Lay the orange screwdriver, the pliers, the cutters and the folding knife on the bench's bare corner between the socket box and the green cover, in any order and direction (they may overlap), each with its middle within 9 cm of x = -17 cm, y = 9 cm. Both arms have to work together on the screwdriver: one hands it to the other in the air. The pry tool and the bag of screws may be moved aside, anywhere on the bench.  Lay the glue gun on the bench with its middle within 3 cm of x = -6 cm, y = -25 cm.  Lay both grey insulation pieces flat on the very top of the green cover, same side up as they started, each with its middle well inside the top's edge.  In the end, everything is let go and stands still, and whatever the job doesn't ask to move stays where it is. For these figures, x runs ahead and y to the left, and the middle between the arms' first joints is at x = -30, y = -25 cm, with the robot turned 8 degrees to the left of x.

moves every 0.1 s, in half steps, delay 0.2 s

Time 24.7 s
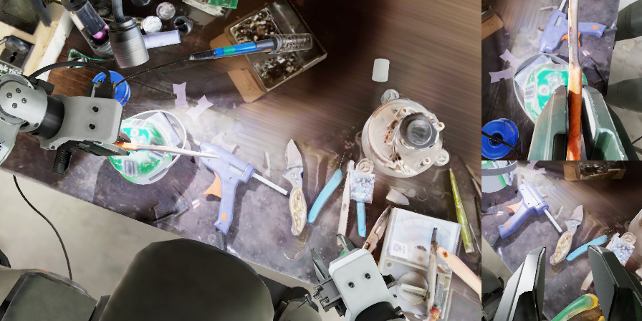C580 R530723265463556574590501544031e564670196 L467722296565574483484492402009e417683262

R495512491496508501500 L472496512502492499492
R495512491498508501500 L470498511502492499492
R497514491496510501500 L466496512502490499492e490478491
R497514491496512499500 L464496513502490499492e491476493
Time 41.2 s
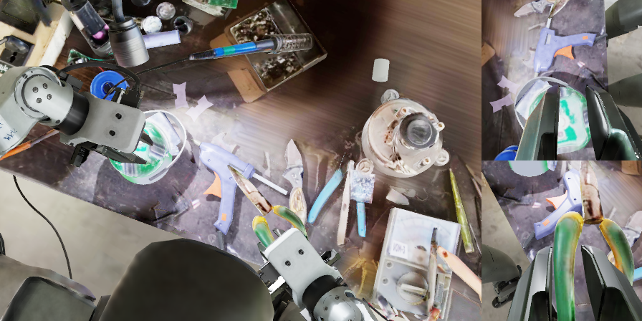C580 R512733268449563558577504564021e565686210 L475720293562574473464496407019e418674269

R489486512506490500490 L526498489504508501500
R486482514506486500490 L533496486505510502500
R487484511506486500490 L531496485505510502500
R487484511506488500490 L529498486505508502500
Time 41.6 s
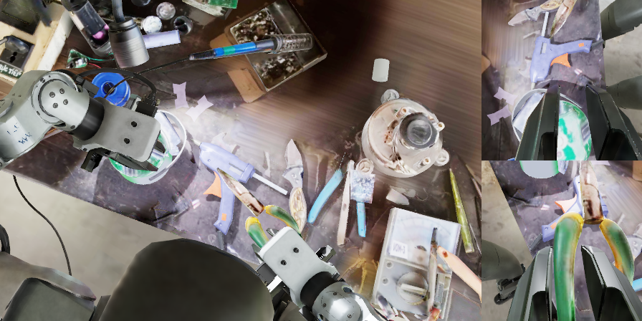C580 R509732268444563554571504570021e565686212 L480720290560575470459496409019e420676271

R487486511507488502490 L525498487505506502500
R489486512506490500490 L524498489503506501500
R490484514506492500490 L522498490503506501500
R490480514506494500490 L520498491504506501500
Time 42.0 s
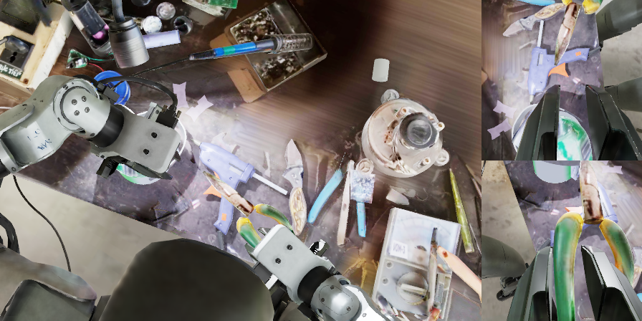C580 R507731268440562550566505575021e565686214 L484720288557576469456497410019e421677273

R488480513507494502490 L518498491504506501500
R488478513505494502490 L516498492504504501500
R488478513507494502490e505492520 L517496494
R489480512505494502490e505492520 L515496495504504501500
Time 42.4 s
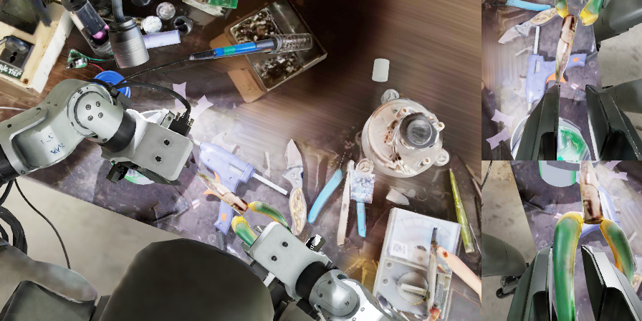C580 R506730268437562547563504578021e565686217 L487720286555577468453496412019e423679275

R489482510505496502490 L518496496506504498500
R491482510505496502490 L516496497506504498500
R491482512504496501490 L516496497504504499500
R491482512505496502490 L514496497504504499500
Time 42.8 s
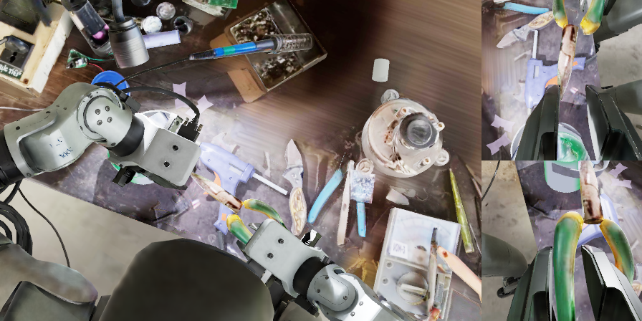C580 R504729269436562545560504580021e566685219 L488720285554577467452496412019e424679276

R491482512505496502490 L513496495
R491480512507496502490 L513496495506504500500
R490480514507496502490 L516494497506504500500
R490480514507496502490 L516496497506504498500
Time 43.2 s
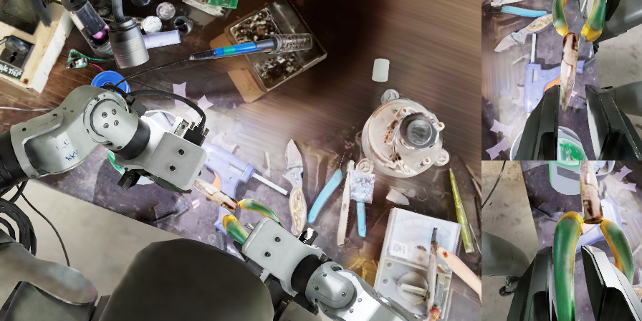C580 R503728269434562543558505582021e566685220 L490720283553578467451496413019e425680277

R490480514507496502490 L516496497
R492480513507498502490 L516496498506504498500
R494482513507498502490 L513496500
R496484514507500502490 L507496502
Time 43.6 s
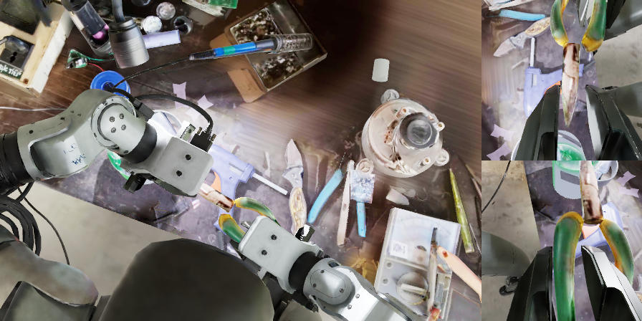C580 R502727269433562541555505583021e566685221 L491720282552578467450497414019e426681278

R498484513507500502490 L505496502
R498486513506502500490 L505496502
R498486513506502500490 L506496504
R499486515506502500490 L506496504
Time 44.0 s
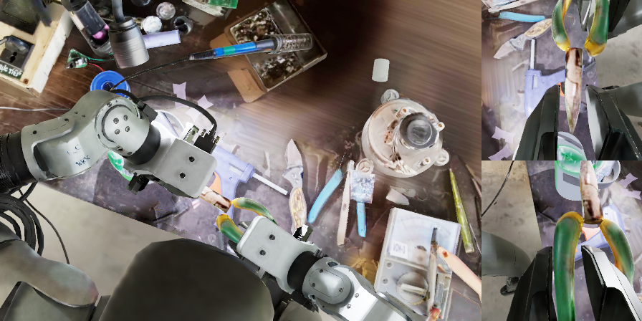C580 R501726269432562540555505584021e566685222 L492720282552579467449497414019e427681278

R499484515507500502490 L506496504
R499484515507500502490 L506496504
R499486515507500502490 L507494502
R500486517509502501490 L506496504
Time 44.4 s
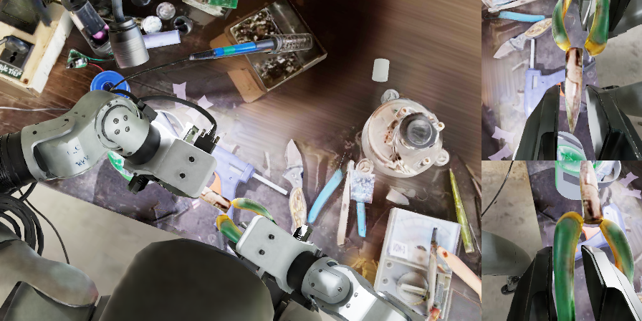C580 R501726269433562540555505584021e566685222 L492720282552579467449497414019e427681278

R500486517509502501490 L505496502
R499486515509502501490 L508494504
R501486515509502501490 L508494504
R501486515507502502490 L506496504
R499486515507502502490 L505496502
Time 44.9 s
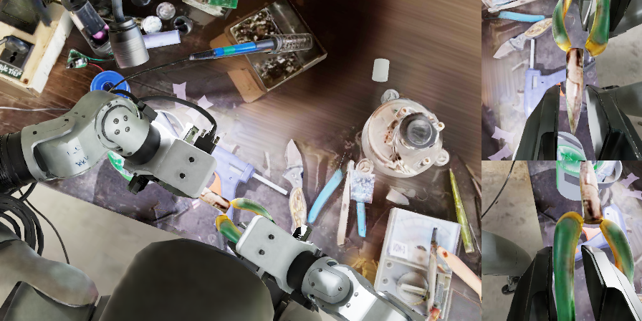C580 R501726269432562540554505584021e566685222 L492720282552579467449497414019e427681278

R501488515506502500490 L507496502
R501488515508502499490 L506494504
R501488515508502499490 L506494504
R499486515507502502490 L506494504
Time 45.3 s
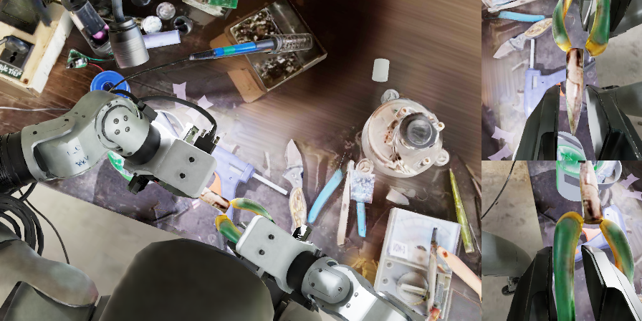C580 R501726269432562540555505584021e566685222 L492720282552579467449497414019e427681278

R498486513507500502490 L508494504
R498486513507500502490 L508494504
R501486515507502502490 L505496502
R501486515509502501490 L505496502
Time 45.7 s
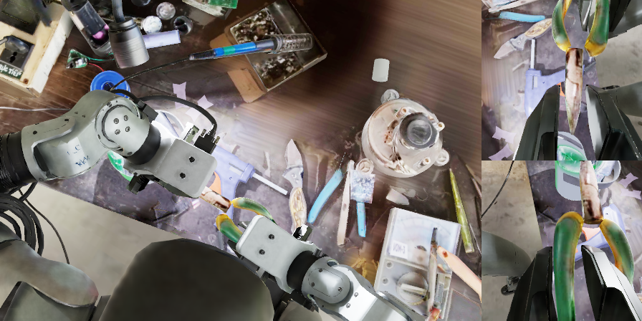C580 R501726269432562540555505584021e566685222 L492720282552579467449498414019e427681278

R501486515509502501490 L505496502
R501488515508502499490 L505496502
R501488515506502500490 L505496502
R501488515506502500490 L507500502503500497517
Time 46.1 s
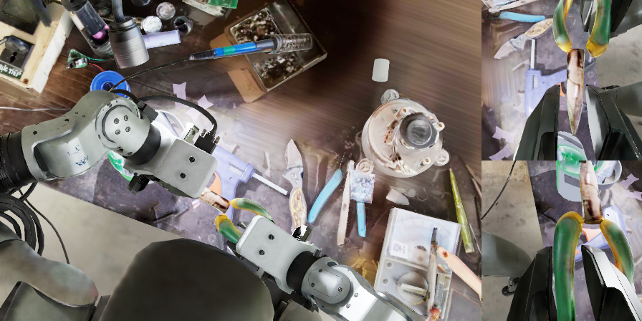C580 R501726269432561540555506584021e566685222 L492720282552579467449497414019e427681278

R501488515507500502490 L507504502501500497517
R499486515507500502490 L506508500502500499509
R499486515509502501490 L506510500
R502488516508502499490 L504510501
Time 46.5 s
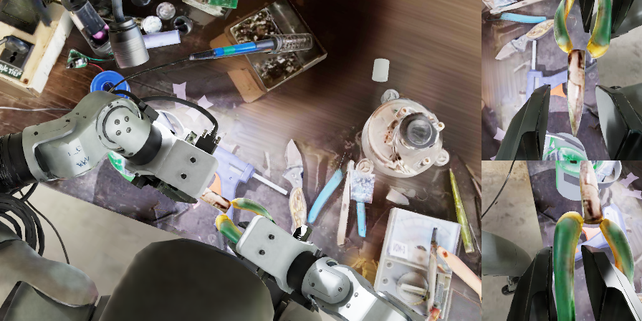C580 R501726269432562540555506584021e566685222 L492720282552579467449498414035e427682278

R501488515508502499490 L504510501
R500488513506500500490 L503510503
R500486513508500499490 L504510501
R501486515508502499490 L504508501
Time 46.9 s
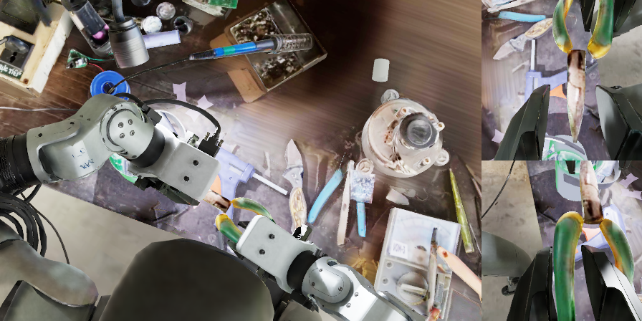C580 R501726269432562540555506584021e566685222 L493722282552579467449498414035e427683278

R501486515509502501490 L504510501
R501488515507502502490 L503510501
R501488515507502502490 L503512501
R501488515506502500490 L503508501
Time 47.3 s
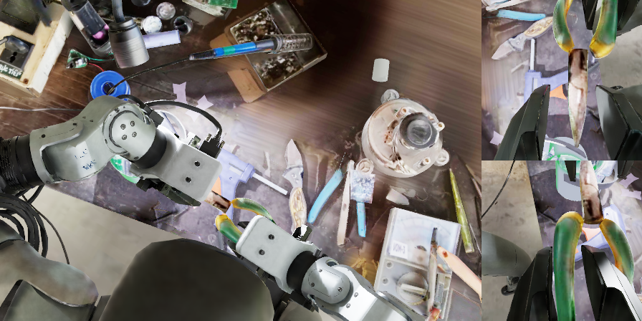C580 R501726269432561540555506584021e566685222 L493724282552579468449498414035e428684278

R501488515508502499490 L504504501
R501488515508502499490
R499486515509500501490
R498486513507500502490
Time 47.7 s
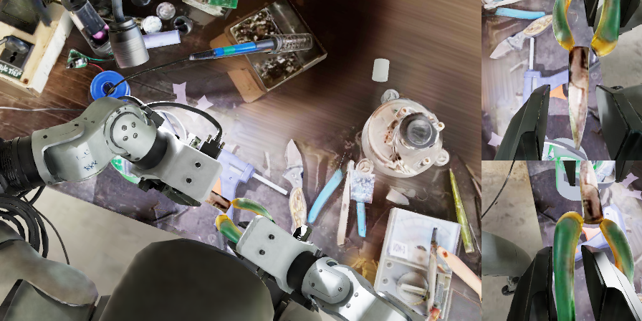C580 R501726269433562541555505583021e566685222 L493725282552579467449498414035e428684278

R498486513507500502490
R501488515506502500490
R502488516508502499490
R502488516508502499490
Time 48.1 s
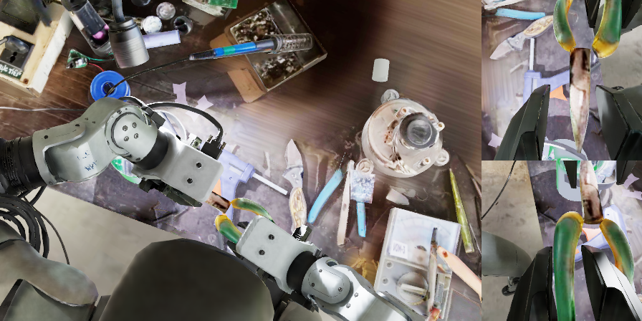C580 R501726269432561540555506584021e566685222 L494725282552579468449499414035e428685278

R501486515509502501490
R499486515509502501490
R499486515507502502490
R501488515506500500490
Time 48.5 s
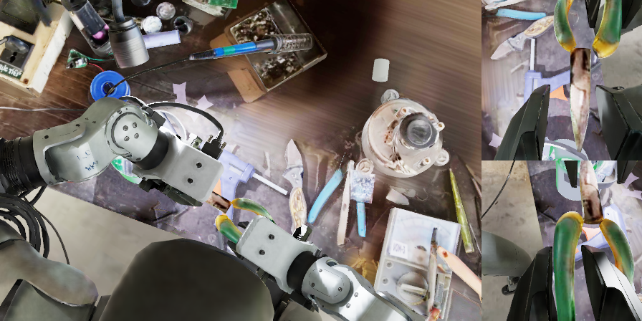C580 R501726269432562540555506584021e566685222 L494725282552579468449499414035e428685278

R501488515506500500490
R501488515508502499490
R501488515506502500490
R501488515507502502490
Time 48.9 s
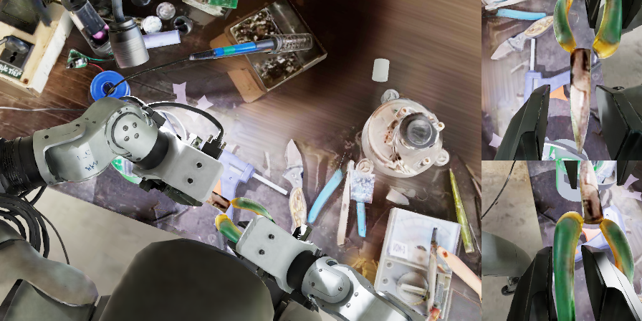C580 R501726269432562540554505584021e566685222 L494725282552579468449499414035e428685278

R498488513507502502490
R499486515509502501490
R501488515508502499490
R501488515506502500490
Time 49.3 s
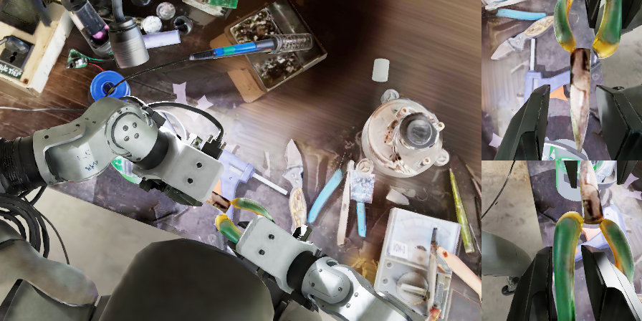C580 R501726269432562540555505584021e566685222 L494725282552579468449499414035e428685278

R500488513506500500490
R500486513507500502490
R499486515507502502490
R499486515509502501490
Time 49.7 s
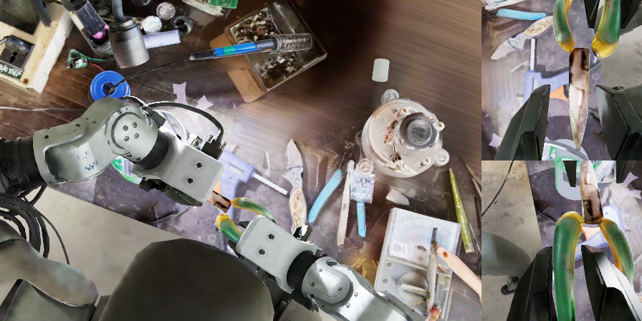C580 R501726269433562540555505584021e566685222 L494725282552579468449499414035e428685278

R501488515508502499490
R501488515506502500490
R500488513506502500490 L498500501500500500465
R500486513507500502490 L500500500500500500465
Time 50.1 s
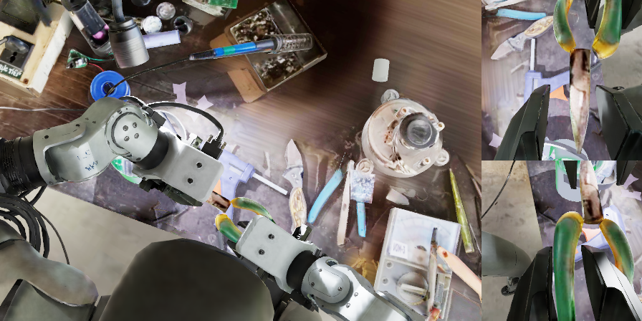C580 R501726269432562540555505584021e566685222 L494725282552579468449499414035e428685278

R498486513507500502490 L500500500500500500479
R495484510508498504490
R497484516509502501490
R496484514510502503490
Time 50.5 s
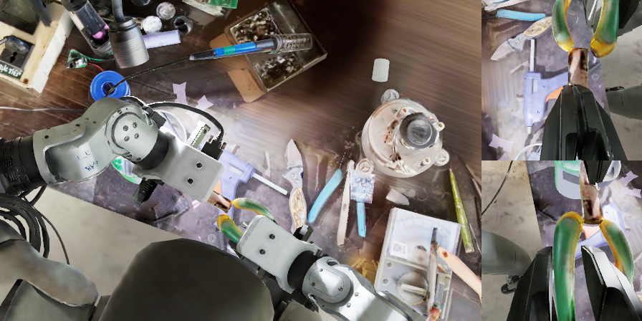C580 R502727269433562540555505583021e566685222 L494724282552579468449499414000e428685278

R496486514507500502490
R496484514508500504490
R498484513509500501490
R496484514509500501490
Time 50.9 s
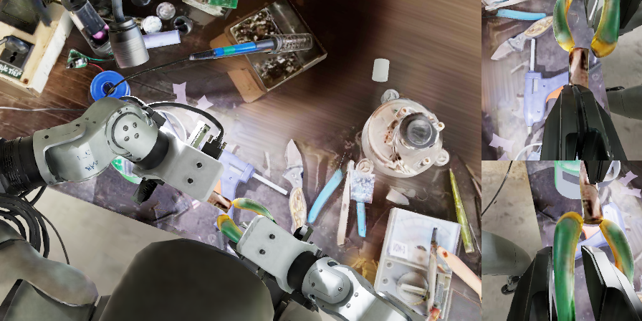C580 R502727269433562540555505583021e566685222 L494724282552579468449499414000e428685278

R497484516509500501490
R498484513507500502490
R498484513510500503490
R496484514510502503490
R497484516509502501490
R497484516509500501490
R497484516509500501490
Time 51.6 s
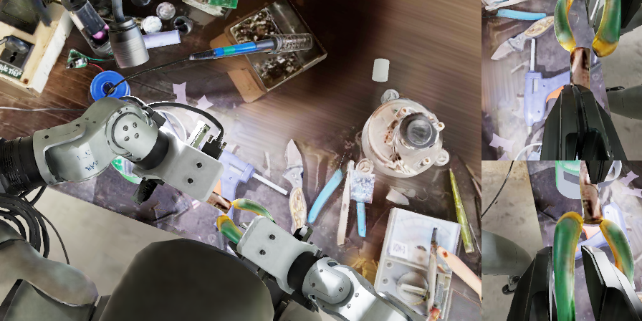C580 R502727269433562540555506583021e566685222 L494724282552579468449499414000e428685278

R499484515509500501490
R499484515509500501490
R497484516509500501490
R497484516509500501490
R497484516509502501490
R499484515510502503490
R496484514510500503490
R496484514510500503490
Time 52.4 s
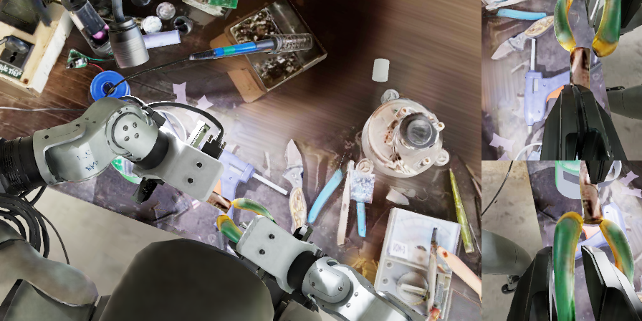C580 R502727269433562540555505583021e566685222 L494725282552579468449499414000e428685278

R499484515509500501490
R499484515509500501490
R497484516509500501490
R497484516509500501490
R499484515507500502490
R497484516509502501490
R497484516509502501490
R497484516509502501490 L498500501500500500532
R498484513508500504490 L500500500500500500532
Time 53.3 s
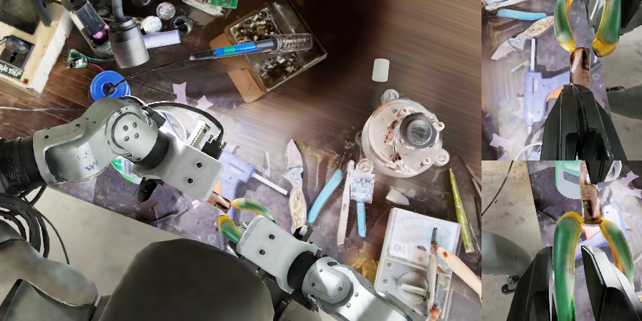C580 R502727269433562540555505583021e566685222 L494725282552579468449499414000e428685278

R499484515508500504490 L500500500500500500522
R499484515509502501490 L500500500499502498505
R503490516508502499490
R501488515508502499490
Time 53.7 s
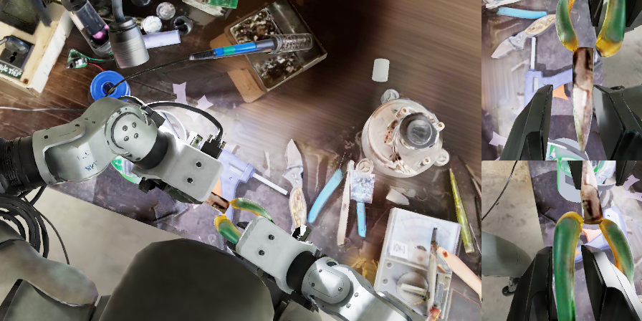C580 R501726269432561540554506584021e566685222 L493725282552579468449499414031e428685278

R499488515507502502490
R501488515506502500490 L501500497
R501488515506502500490 L502502495
R501488515506502500490 L502502493
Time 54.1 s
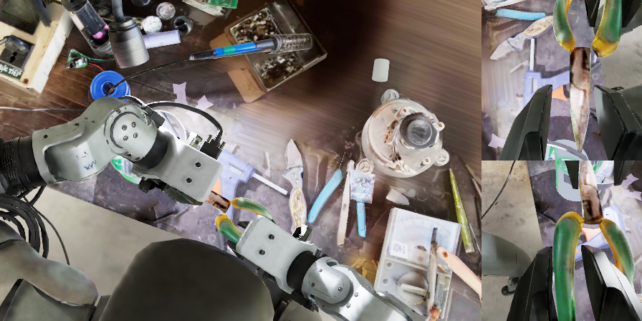C580 R501726269432561540555505584021e566685222 L493725282553579467449499414032e428685278

R499486515507502502490 L501504491
R499486515509500501490 L503506490
R499486515509500501490 L502506493
R499486515509502501490 L502508495
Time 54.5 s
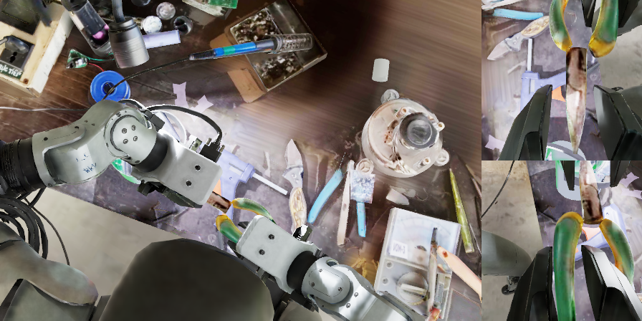C580 R501726269433562540555505584021e566685222 L493725281553579467449499414032e427685278

R501488515506502500490 L502508495
R501488515506502500490 L505506496
R501488515506502500490 L503506497
R499486515509502501490 L503504497
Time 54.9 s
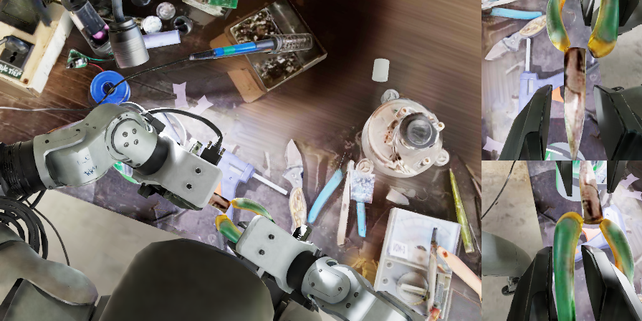C580 R501726269432562540555505584021e566685222 L493727280552579467448499414032e427685277

R499486515509502501490
R499486515509500501490
R498486513507500502490
R498486513507500502490
R501488515509502501490
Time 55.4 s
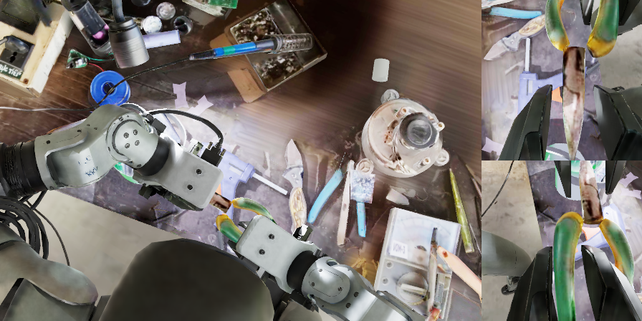C580 R501726269432562540555506584021e566685222 L494727280553579467448499414032e428686277

R501486515509502501490
R502488516509502501490
R502488516508502499490
R502488516508502499490
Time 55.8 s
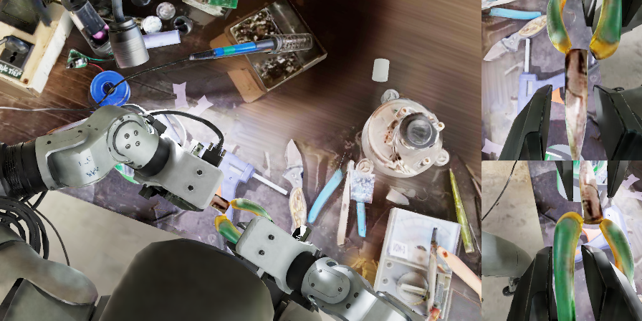C580 R501726269432561540555506584021e566685222 L494727280553579467448499414032e428686277

R503490514508502499490
R501488515506502500490
R501488515508502499490
R501488515508500499490
R501486515508500499490
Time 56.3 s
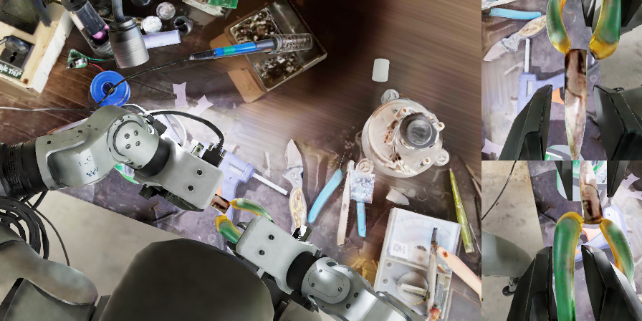C580 R501726269432562540555506583021e566685222 L494727280553579467448499414032e428686277

R501486515507500502490
R501488515507502502490
R501488515508502499490
R503488516508502499490
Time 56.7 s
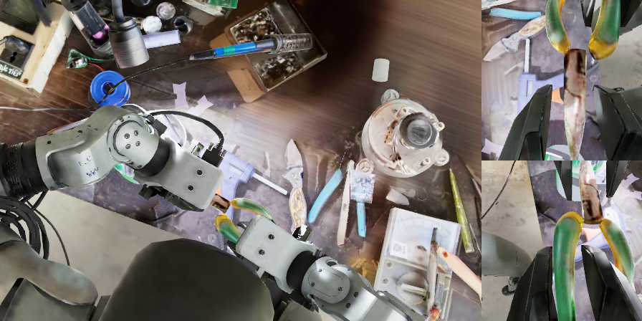C580 R501726269432561540554506584021e566685222 L494727280553579467448499414032e428686277

R503488514508502499490
R501486515507502502490
R501486515508502499490
R501488515508502499490
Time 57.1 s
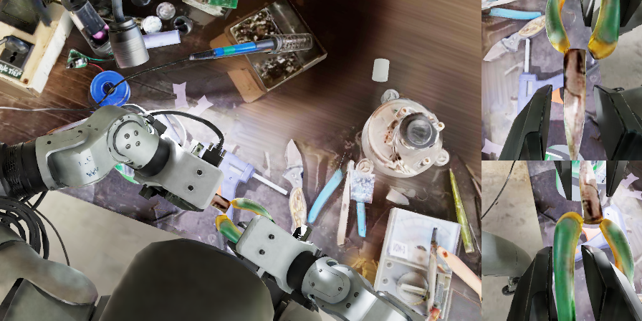C580 R501726269432562540555506584021e566685222 L494727280553579467448499414032e428686277

R501488515508500499490
R501488515507500502490
R501488515507500502490
R502488516509502501490
R501488515508502499490
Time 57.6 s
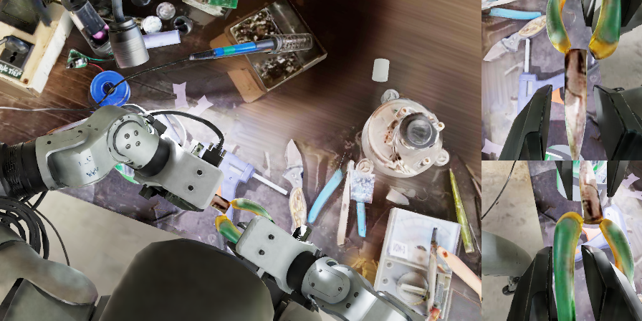C580 R501726269432561540554506584021e566685222 L494727280553579467448499414032e428686277

R503488514508502499490
R503488514508502499490 L500500500500500500468
R501488515508502499490 L500500500500500500468
R501488515508502499490 L500500500500500500482
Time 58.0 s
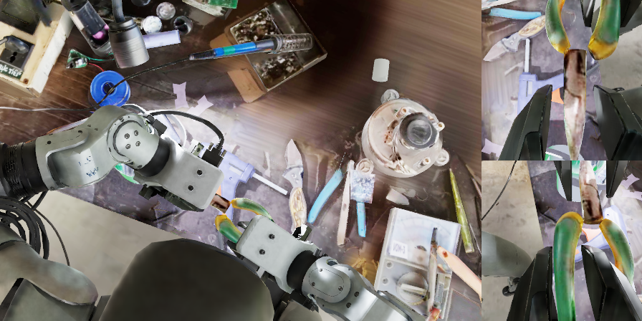C580 R501726269432561540554506584021e566685222 L494727280553579467448499414025e428686277

R501488515508502499490 L500498500500500500487
R500488513506502500490 L500500500500500500487
R500488513506502500490 L500500500500500500487
R500488513506502500490
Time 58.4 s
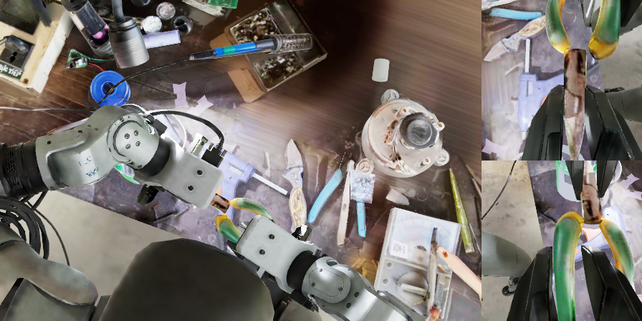C580 R501726269432561540555506584021e566685222 L494727280553579467448499414014e428686277

R500488513506500500490
R500488513507500502490
R500488513507500502490
R500488513507502502490
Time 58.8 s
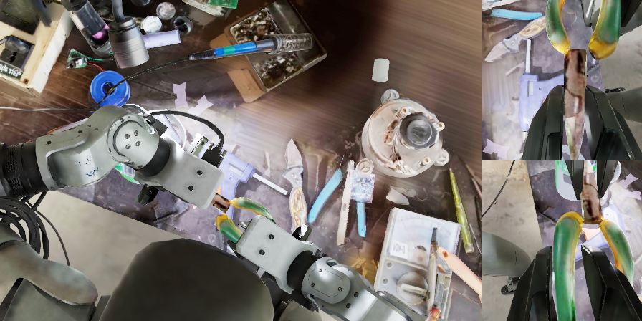C580 R501726269433562540555505584021e566685222 L494727280553578468448500414014e428686277

R500488513507502502490
R500488513507502502490
R498488513507502502490
R500488513507500502490
R500488513507500502490
R498488513507502502490
R500488513507502502490
R500488513507502502490
R500488513507502502490
R500488513507500502490
R500488513506500500490
R500488513506502500490
R500488513506502500490
R500488513507502502490
R498488513507500502490
R498488513507500502490
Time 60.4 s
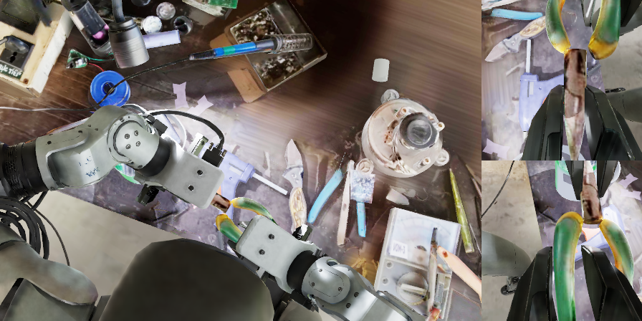C580 R501726269433562540555505584021e566685222 L494727280553578468448500414014e428686277

R500488513507502502490
R500488513507502502490
R498488513507500502490
R500488513507500502490
R500488513507500502514
R500488513507502502508
R500490513506502500505
R503496509
R503496508
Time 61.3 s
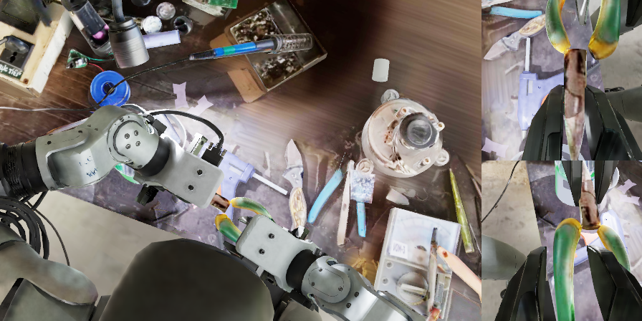C580 R501725269431560541555505584029e566685222 L494727280552579468449499414014e428686277

R503494508
R503494508
R512488504504502501500 L491494505498490501490
R522482501505502502500 L482490510497482499490
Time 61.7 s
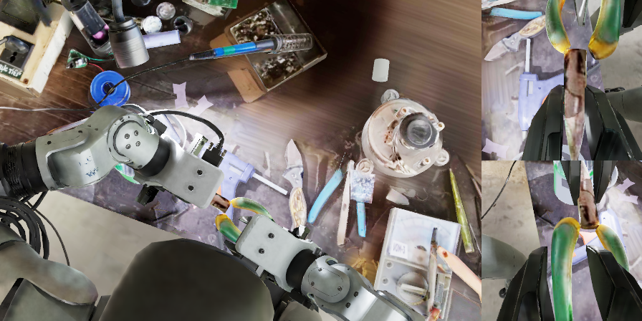C580 R501725270432561542555504584029e566685222 L494727280553579468449499414014e427686277

R527476499506504506500 L481486513497478497490
R522476501508502506500 L488482513496480495490
R520478503508506504500 L488480515498484494490
R520482503507508502500 L484480516498486494490
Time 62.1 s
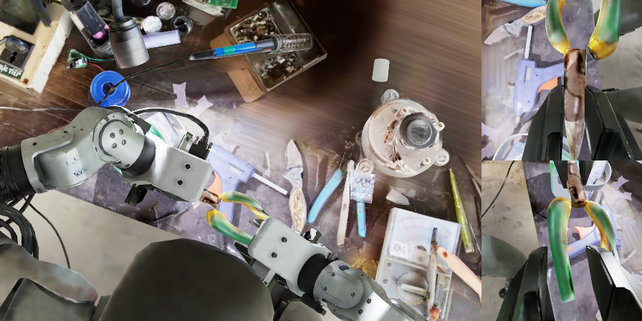C580 R505724268432559543556505583029e567682219 L490727282555579471458496409014e424683275

R525486504504512501500 L481480517498486494490
R525486504505512502500 L481480519498484494490
R525486504505512502500 L480478522499484496490
R525486504504512501500 L482478521499486496490
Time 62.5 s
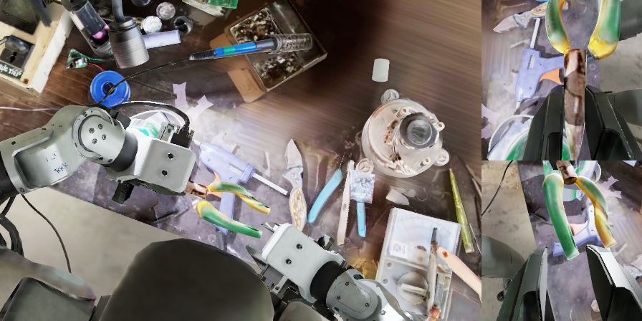C580 R508722268433558547560504580029e568678214 L486725284558578475466495406014e421680272

R517490507504512501500 L482480521501488496490
R513494508502510499500 L479480520501492496490
R511498507502510499500 L478480523501492497490
R513500506501510497500 L478478523501494497490
